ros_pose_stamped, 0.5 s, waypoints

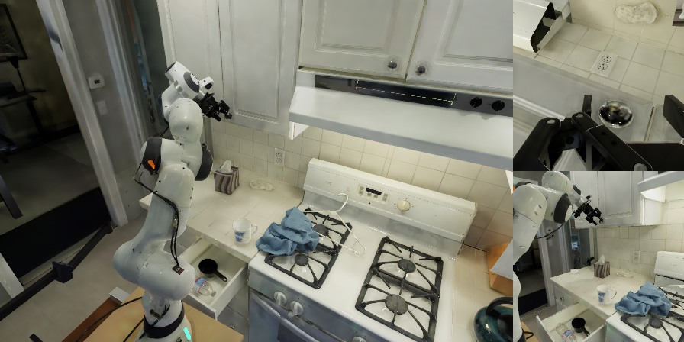R 748 228 491, 55 -37 -75, 9 92 -39, 67. Camera -342 -504 980, 76 39 -52, 46 -89 0
pose: {position: {x: 0.7475, y: 0.2276, z: 0.4914}, orientation: {x: -0.015, y: 0.935, z: -0.205, w: 0.290}}
gripper: {position: 0.0668}

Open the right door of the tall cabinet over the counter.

pose: {position: {x: 0.7637, y: 0.2137, z: 0.4890}, orientation: {x: -0.013, y: 0.930, z: -0.216, w: 0.297}}
gripper: {position: 0.0628}
